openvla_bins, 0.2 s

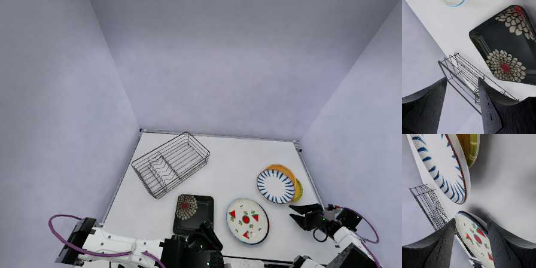R 438 366 776, -27 -12 96, 15 98 16, 42. L 19 363 638, 46 9 88, -59 78 23, 41. Camera 896, 1 -68 -73

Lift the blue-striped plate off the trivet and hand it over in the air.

128 128 129 127 128 127 115 128 128 128 128 129 127 117
